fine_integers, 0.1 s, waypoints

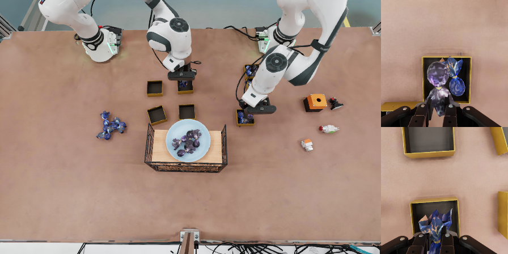R 242 -23 66, 3 -1 -100, 0 -100 1, 17. L 410 304 65, 1 0 -100, 2 -100 0, 20. Camera 825 29 934, -35 -2 -94, 0 100 -2
24192,-2284,6624,31317,45,477,1680,41035,30362,6492,31383,279,189,1966

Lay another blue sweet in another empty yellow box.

24498,-2822,4321,31373,255,479,0,41199,30297,3919,31377,461,157,19
